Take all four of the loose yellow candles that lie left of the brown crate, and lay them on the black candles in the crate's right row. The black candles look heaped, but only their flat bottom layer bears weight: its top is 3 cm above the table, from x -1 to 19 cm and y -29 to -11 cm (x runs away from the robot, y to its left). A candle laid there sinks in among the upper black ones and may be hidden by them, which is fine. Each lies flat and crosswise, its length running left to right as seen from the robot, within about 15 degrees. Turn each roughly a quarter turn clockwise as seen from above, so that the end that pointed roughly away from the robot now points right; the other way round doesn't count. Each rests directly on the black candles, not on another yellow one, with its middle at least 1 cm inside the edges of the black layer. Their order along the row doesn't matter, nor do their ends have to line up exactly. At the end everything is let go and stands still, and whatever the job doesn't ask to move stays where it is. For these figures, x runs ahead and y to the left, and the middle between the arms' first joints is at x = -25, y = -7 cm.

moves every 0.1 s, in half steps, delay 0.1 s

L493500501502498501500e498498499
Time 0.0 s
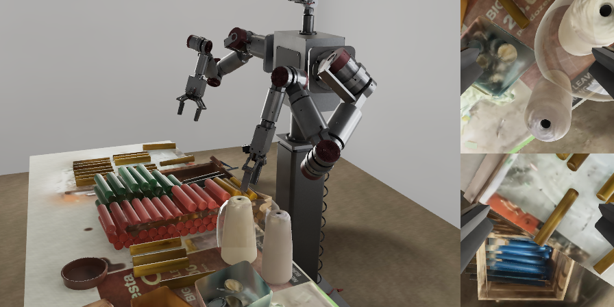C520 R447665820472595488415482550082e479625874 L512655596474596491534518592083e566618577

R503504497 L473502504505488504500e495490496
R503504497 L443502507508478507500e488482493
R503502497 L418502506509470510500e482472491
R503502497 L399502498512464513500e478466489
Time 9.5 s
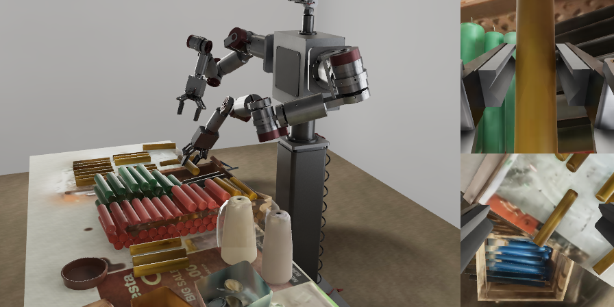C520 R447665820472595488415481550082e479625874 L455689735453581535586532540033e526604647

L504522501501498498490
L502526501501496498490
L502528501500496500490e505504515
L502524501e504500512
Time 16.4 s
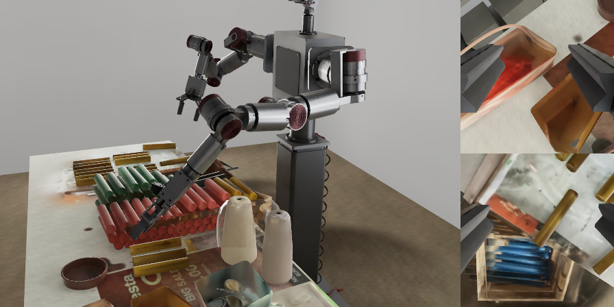C520 R447665820472595488415481550082e479625874 L443656526437578496522522595053e541591578

L544596574521516491500e512516492
L537580575518518492500e511512494
L531564573517516494500e507510494
L520544562514514497500e506510496
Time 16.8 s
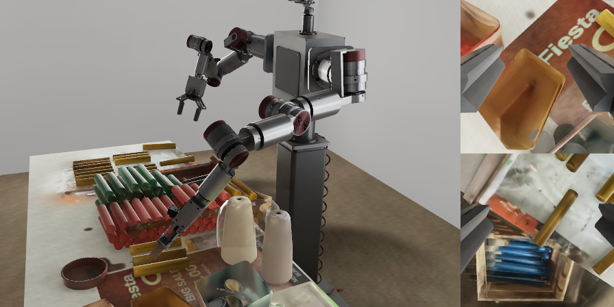C520 R447665820472595488415481550082e479625874 L452676542443581515535507593053e544593576

L514530545509510499500e503508497
L509514525504506500500e503504497
L503506510e501502498
hold
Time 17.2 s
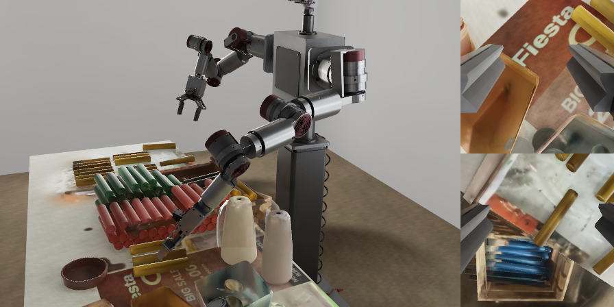C520 R447665820472595488415481550082e479625874 L455681549445580523541502591053e544594576

hold
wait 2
L503500497501498498500e500500500
L504502489499496497500e500500500
L508506475498492495500e502502501
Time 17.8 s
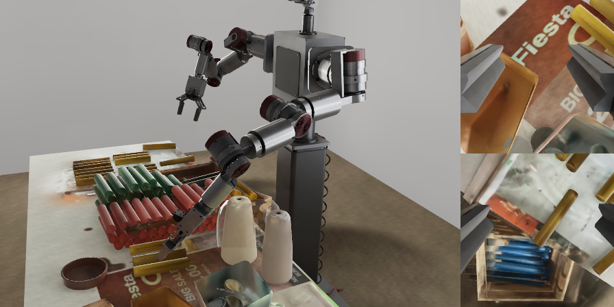C520 R447665820472595488415481550082e479625874 L455681549445580523541501591053e544594576

L512508464496486494500e502506501
L516508455495484491500e501508503
L519510447493482491500e501508503
L518506440491478490500e502510505
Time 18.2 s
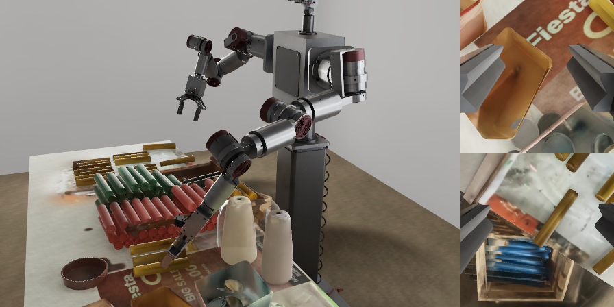C520 R447665820472595488415481550082e479625874 L458682541448584515530502595053e545595576

L519504437489476489500e502510505
L520500435489476491500e502510505
L517496436488474493500e504512506
L513492436486474492500e503514508
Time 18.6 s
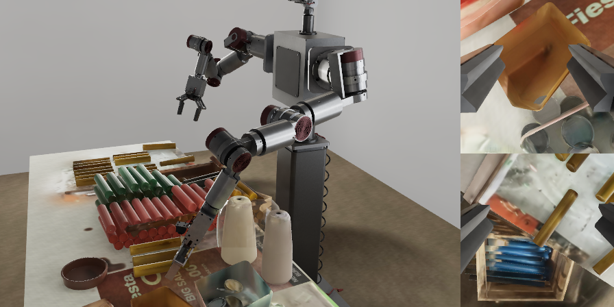C520 R447665820472595488415481550082e479625874 L462682526452588498511508599053e545598577

L508488443485474494500e499514508
L496478451486474498500e503516508
L489480463484478498500e503516510
L483480474485478500500e502518512
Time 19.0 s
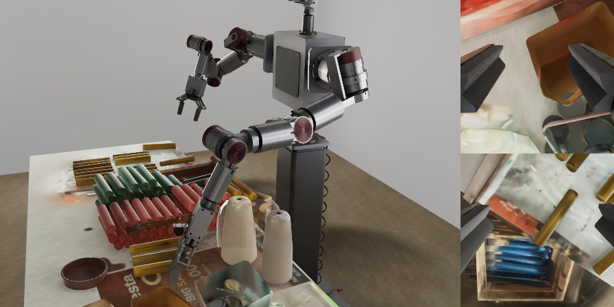C520 R447665820472595488415481550082e479625874 L462678515457588480490518598053e546601579

L475478488486482503500e504522510
L468484504487484506500e506524511
L461490521488486508500e506526511
L457498537491490507500e506524513
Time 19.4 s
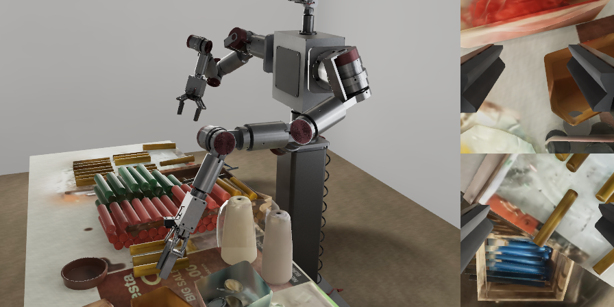C520 R447665820472595488415481550082e479625874 L456673513457583465474526593053e546605581

L455506553494494509500e503522514
L453512569496496509500e505524515
L456524583499498508500e505524515
L459534596501500507500e505524515
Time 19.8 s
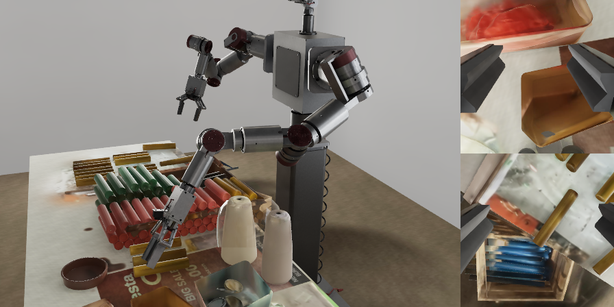C520 R447665820472595488415481550082e479625874 L445674525453579459466527590053e547610584

L466544607506502507500e507524516
L473550614508504507500e509526515
L483556618509504506500e509526515
L492562622510504502500e507522516
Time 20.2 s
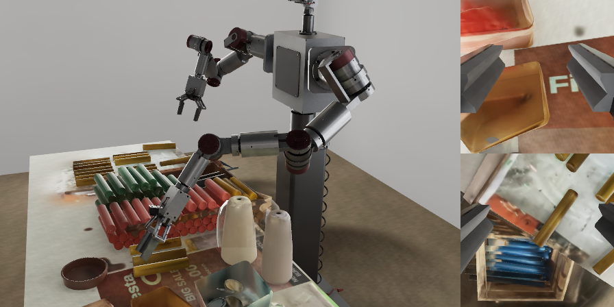C520 R447665820472595488415481550082e479625874 L438683548448577464465519591053e549615587

L500562618513504501500e507520516
L507562615513504501500e507520514
L514560609513504499500e508518512
L521556599513504499500e509518510
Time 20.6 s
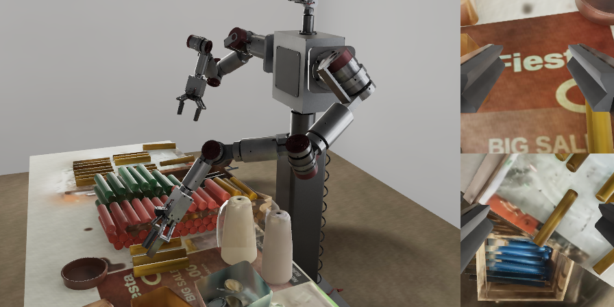C520 R447665820472595488415481550082e479625874 L438695573446580472466510594053e550619590

L521550588512502498500e509516510
L521544575510502497500e505512509
L518532561510502497500e504510506
L516524541505502498500e505506504
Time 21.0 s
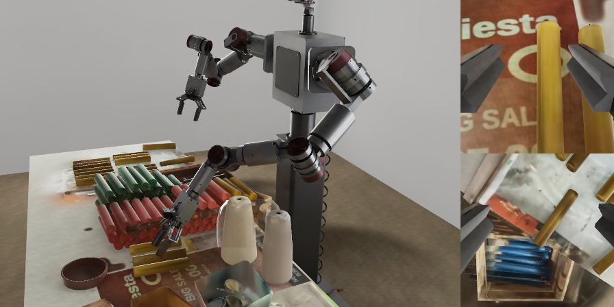C520 R447665820472595488415481550082e479625874 L442705591447582480467502594053e551622592

L510514523e503504503
L503506508e502502501
hold
hold
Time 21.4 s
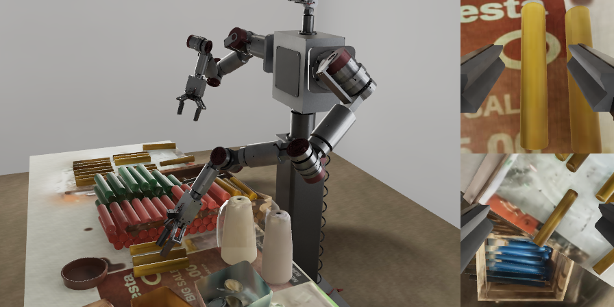C520 R447665820472595488415481550082e479625874 L444707596447583482468501595053e552623593

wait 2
L501510498
L501520496
L502524494500498500500
L500526494
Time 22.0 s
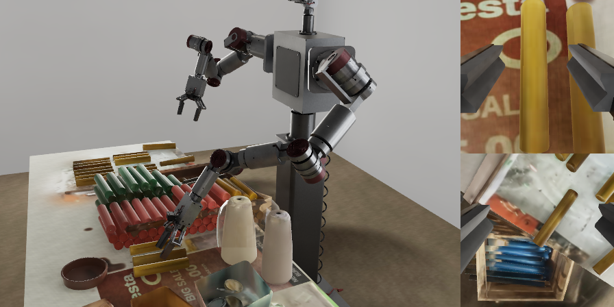C520 R447665820472595488415481550082e479625874 L444710595447583482468500595053e552624594

L501526496
L503526499
L502526501
L500524500
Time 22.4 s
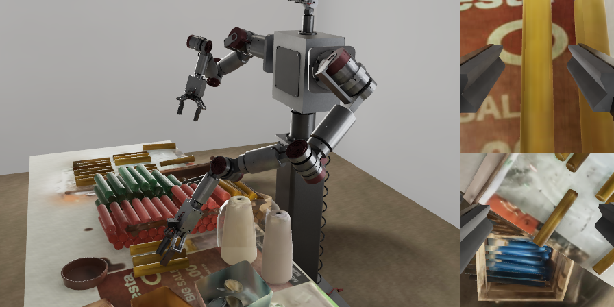C520 R447665820472595488415481550082e479625874 L444715594447583481467500594053e552625596

L500524500
L502524501
L501522503
L499522502
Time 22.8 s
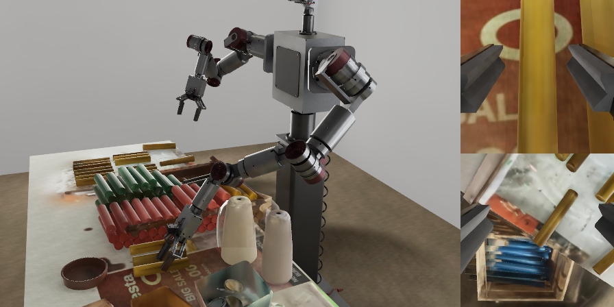C520 R447665820472595488415481550082e479625874 L444720594447583481467500594053e551626598

L499514502501500498468
L501504503501500498468
L500500500502500501479
L501500498500500500490
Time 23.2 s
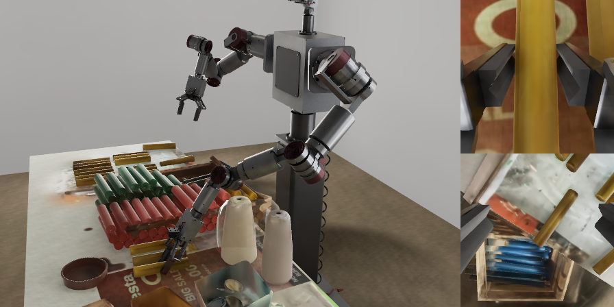C520 R447665820472595488415481550082e479625874 L444723595448583482467500594033e551627600

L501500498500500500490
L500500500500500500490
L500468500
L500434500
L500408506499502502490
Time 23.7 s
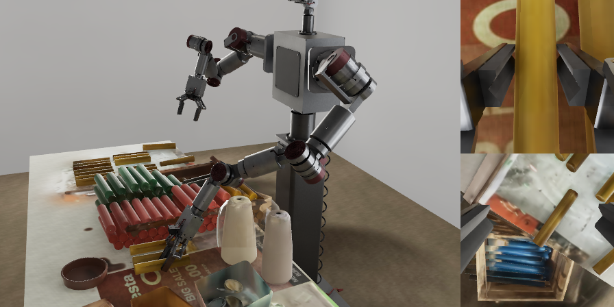C520 R447665820472595488415481550082e479625874 L445719596448584482467500595033e551626598

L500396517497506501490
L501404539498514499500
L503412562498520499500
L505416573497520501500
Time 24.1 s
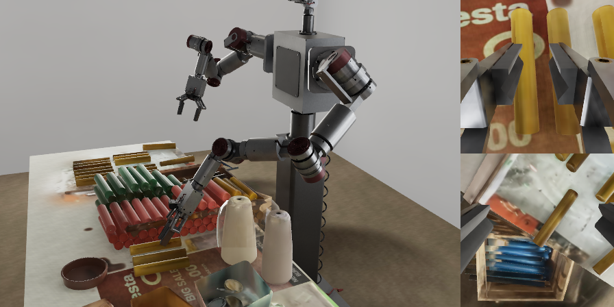C520 R447665820472595488415481550082e479625874 L445699603447584486475501597023e552621591

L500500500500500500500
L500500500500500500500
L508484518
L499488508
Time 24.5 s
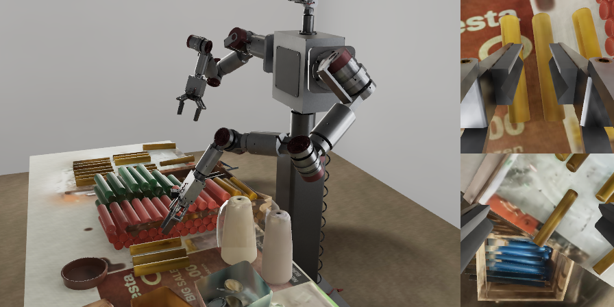C520 R447665820472595488415481550082e479625874 L446693608446583488480502598023e551619590

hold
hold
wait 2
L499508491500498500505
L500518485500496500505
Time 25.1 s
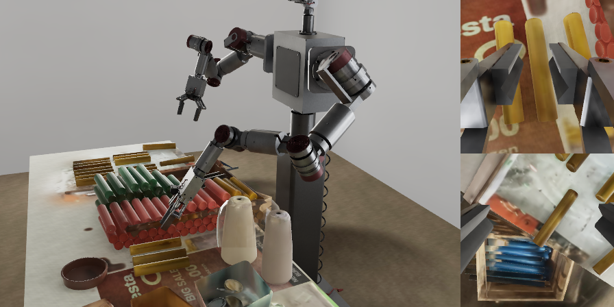C520 R447665820472595488415481550082e479625874 L445692609446583488481501598023e551619590

L499520482500494500500
L499522480500494500512
L500520483502494501511
L500520483502494501507
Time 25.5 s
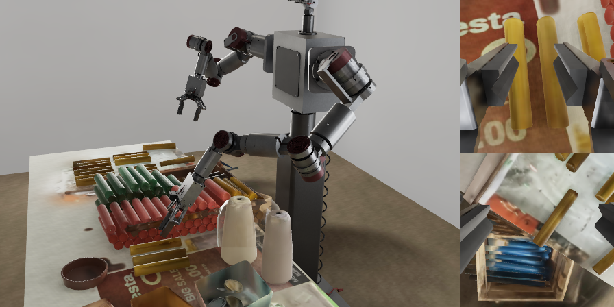C520 R447665820472595488415481550082e479625874 L445696604446583486476501597034e551620590

L500520485
L499518487500496500500
L499514487
L499510491500498500500
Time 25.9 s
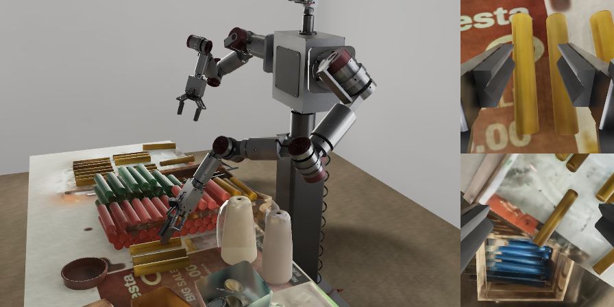C520 R447665820472595488415481550082e479625874 L445700601446583485473501596037e552621591

L501510492500496500512
L501512492500496500512
L499510493500498500507
L499510493
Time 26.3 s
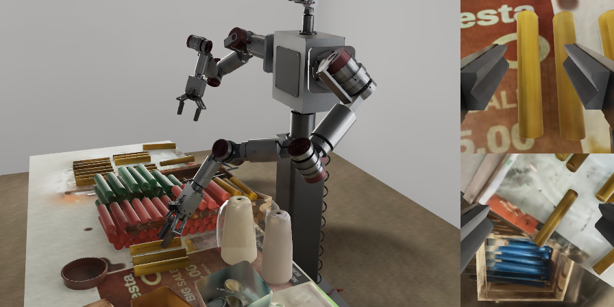C520 R447665820472595488415481550082e479625874 L445702599447583483471501596048e552622591

L500508494500498500500
L500508494
L500508496
L500506496500498500500
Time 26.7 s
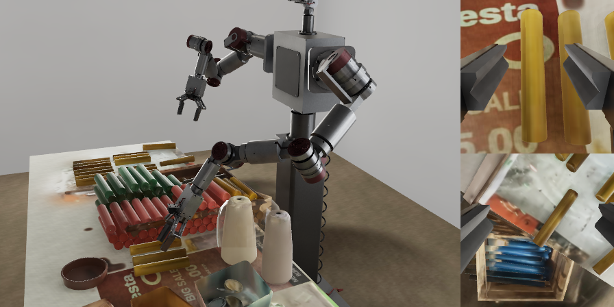C520 R447665820472595488415481550082e479625874 L444704597447583483470500595048e552622592

L500506496
L500506496
L501504496500498500500
L501504498
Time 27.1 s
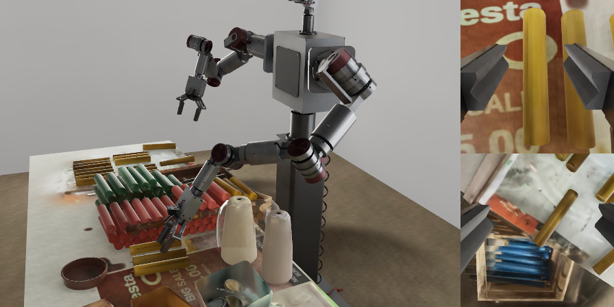C520 R447665820472595488415481550082e479625874 L444705596447583482469500595048e552622592

L499504497
L499504497
L501504498
L501504498503498499500
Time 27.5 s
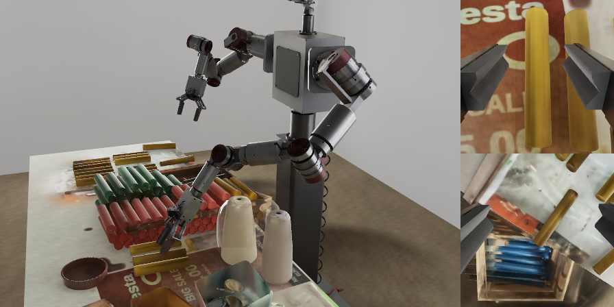C520 R447665820472595488415481550082e479625874 L444706596447583482468500595048e552622592

L500504496
L499502497
L499502497
L499504497
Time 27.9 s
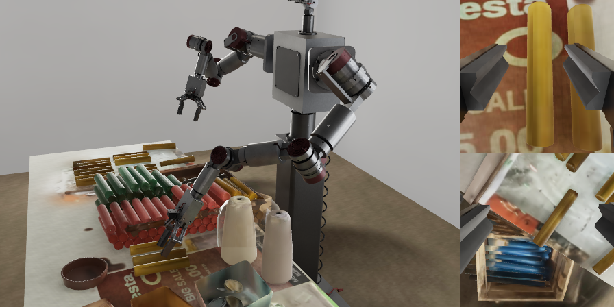C520 R447665820472595488415481550082e479625874 L445707595448584482467500594048e552622592

L499504497499498502500
hold
hold
hold
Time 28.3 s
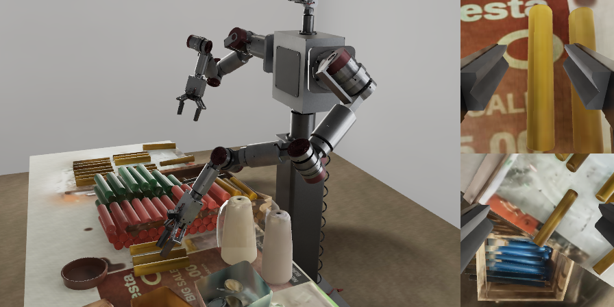C520 R447665820472595488415481550082e479625874 L444707594447583481467500594048e552623593

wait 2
L500510500
L501522503
L502526505
L500526504
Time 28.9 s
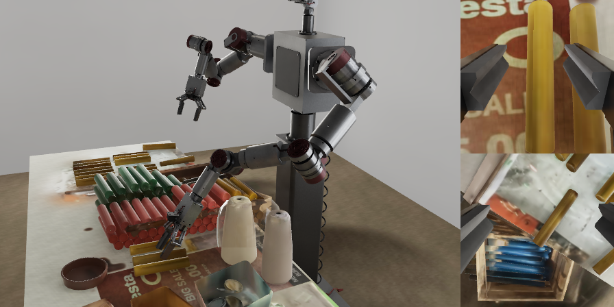C520 R447665820472595488415481550082e479625874 L444710595447583482466500594048e552624594

L501526503
L501524503
L501524503
L501524503
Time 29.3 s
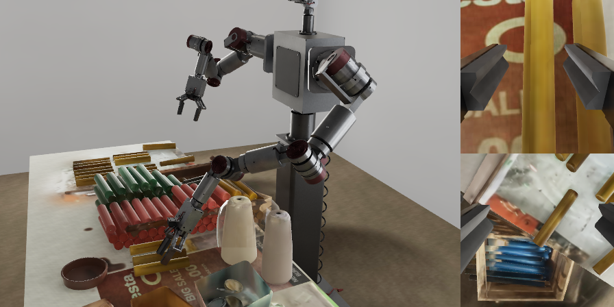C520 R447665820472595488415481550082e479625874 L444716595447583482466500594048e552625596

L501524503
L500524500
L500524500
L501524503
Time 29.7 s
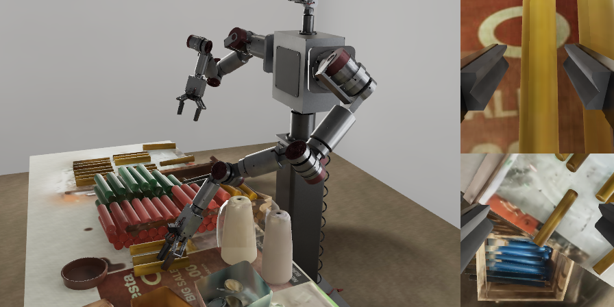C520 R447665820472595488415481550082e479625874 L444720595447583482466500594048e551627598

L501514503501502498474
L501504503501502498474
L498498499500500500484
L501498498500500500491
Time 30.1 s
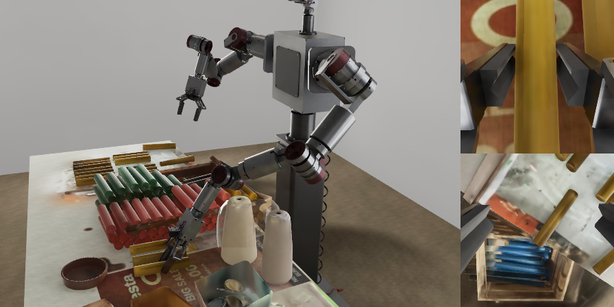C520 R447665820472595488415481550082e479625874 L445723596448584482467500594032e551627600

L500500500500500500491
L501500498500500500491
L499466502
L498436499
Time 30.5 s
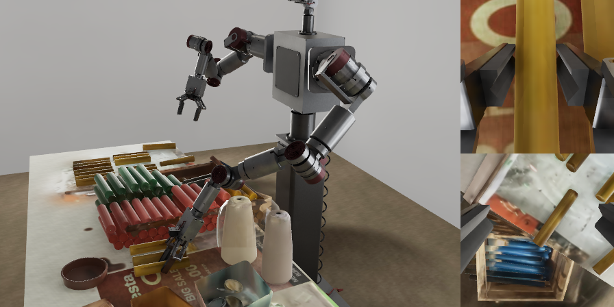C520 R447665820472595488415481550082e479625874 L445722596448584483467500595032e551627599

L498410506497502501490
L500396517497506501490
L501402539498514499490
L504410560498520499490
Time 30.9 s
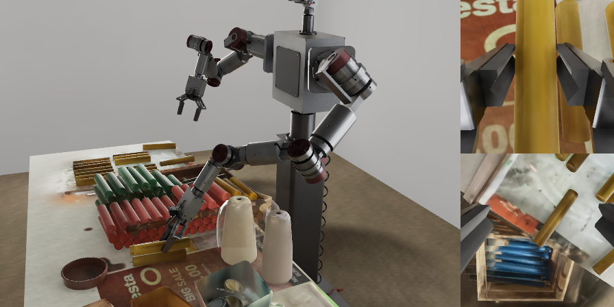C520 R447665820472595488415481550082e479625874 L446704600448584484472501596032e552622592

L501414572497522501490
L502418574497522501490
L504420575497522501490
L502418576497522501490
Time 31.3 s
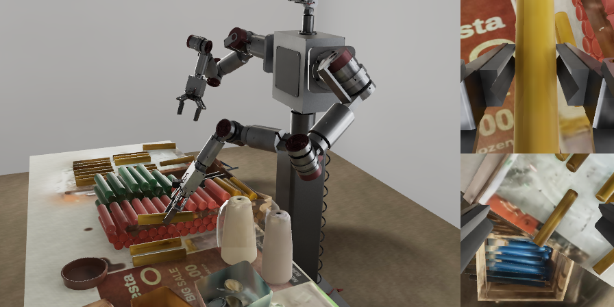C520 R447665820472595488415481550082e479625874 L447687616446584491488503599032e549618590

L501418578497524501490
L501416578497524501490
L503418579497524501490
L502416581497524501490
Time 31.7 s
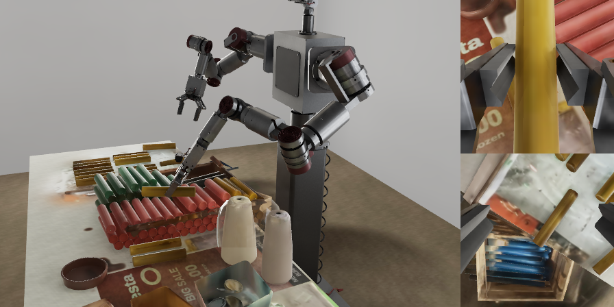C520 R447665820472595488415481550082e479625874 L448670631445583499505505600032e544612591

L498448547499512502490
L497482514
hold
hold
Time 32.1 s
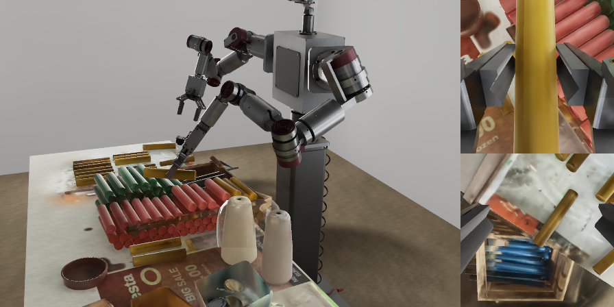C520 R447665820472595488415481550082e479625874 L448661641444583503514505599032e539608594

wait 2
L498508525499508497490e492498510
L499532594500528496490e477500536
L504556683500550496490e462504569
L519572747497566497490e449502600
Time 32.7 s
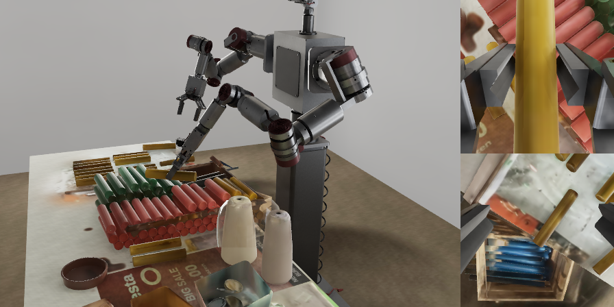C520 R447665820472595488415481550082e479625874 L448667653447584510527506596032e536609599

L540572779496576500490e449496622
L562564784496580505490e458492632
L575552763496576509490e470488633
L577538725497566512490e484488621
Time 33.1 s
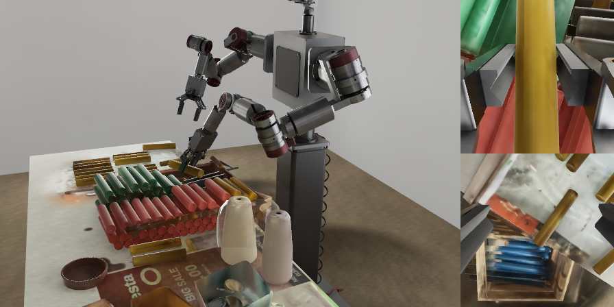C520 R447665820472595488415481550082e479625874 L458682709458584533574511566032e527608622

L565524671499550513490e494488595
L541510603501530509490e498492558
L517502539500512504490e499496523
L503498508
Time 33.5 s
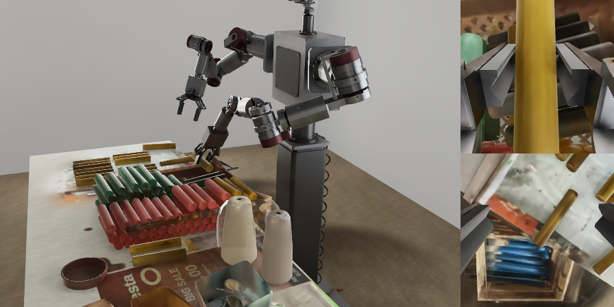C520 R447665820472595488415481550082e479625874 L469687739465582545590517540032e525606640

hold
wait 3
L500512500
L500524500
L500528500
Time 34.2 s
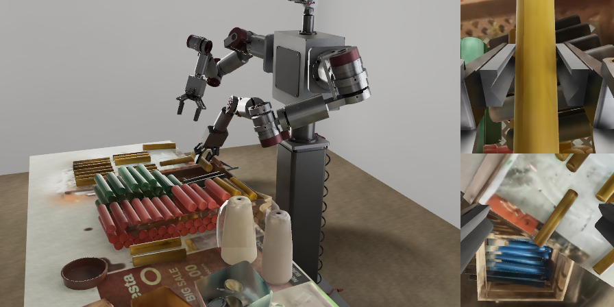C520 R447665820472595488415481550082e479625874 L468687739464582545590518540032e526606640

L502522501
L502522501500498500490
L502526501
L502530501e503504510
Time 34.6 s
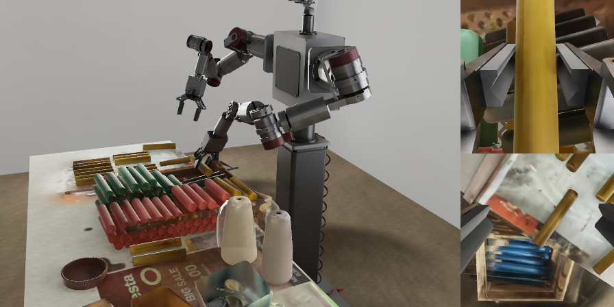C520 R447665820472595488415481550082e479625874 L468692739463582545590518541032e527609641

L502524501e501500509
L501522498
L502526501
L502530501
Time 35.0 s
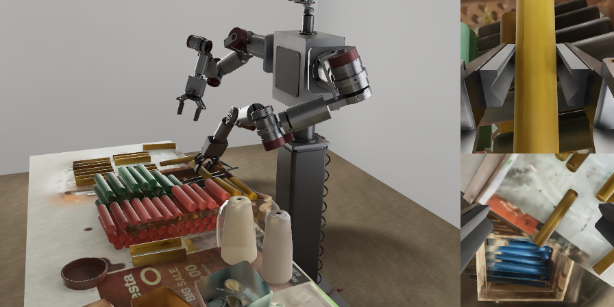C520 R447665820472595488415481550082e479625874 L468697739463582545589518541032e528610642

L502524501
L502524501
L502528501
L504530501
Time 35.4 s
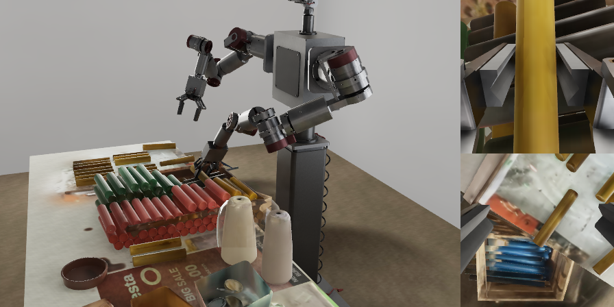C520 R447665820472595488415481550082e479625874 L468703739463582545589518541032e529612644

L504524501
L504524501e503500514
L502528501e503500514
L500516500
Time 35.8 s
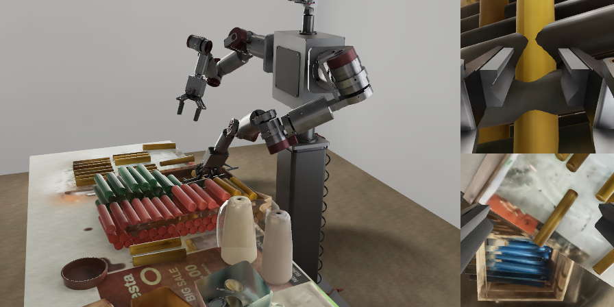C520 R447665820472595488415481550082e479625874 L469709739464582545590518541032e531614646

L499514502
L496522499
L489518496
L481510494
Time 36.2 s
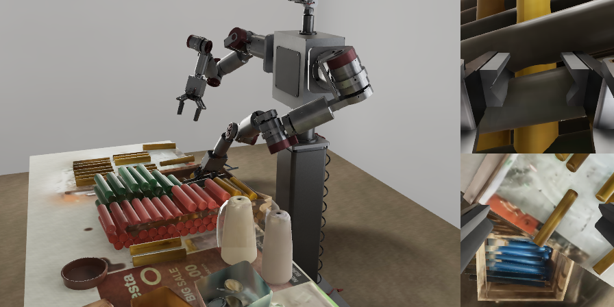C520 R447665820472595488415481550082e479625874 L467712739463582545590518540032e532615648

L487504499501498498514
L497500501501498498510
L501498503500500500506
hold
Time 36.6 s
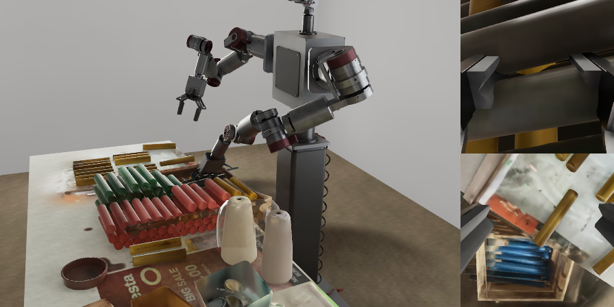C520 R447665820472595488415481550082e479625874 L466714738464582544589517541042e532614651

hold
hold
L501474498
L501448498
